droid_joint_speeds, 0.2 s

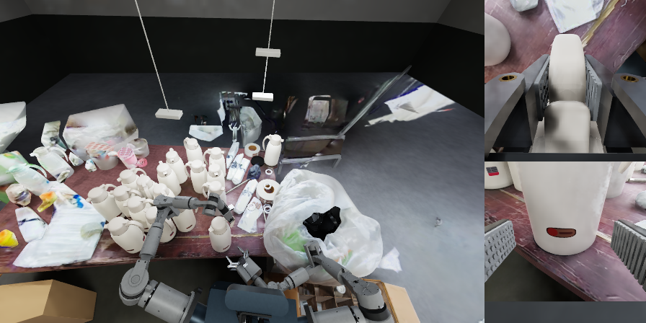R joints -51 102 -2 -106 -34 79 81, 281 99 113, 65 66 -38, 71 -70 0, 78. L joints 8 72 -38 -105 -77 99 -51, 423 140 258, 18 -16 -97, -70 -71 -1, 23. Camera -66 45 1271, 69 5 -73, 10 -99 3

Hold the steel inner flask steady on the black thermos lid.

[0.00, 0.00, 0.00, 0.00, 0.00, 0.00, 0.00, 0.00, 0.01, 0.08, -0.07, 0.05, 0.04, 0.08, 0.01, 1.00]
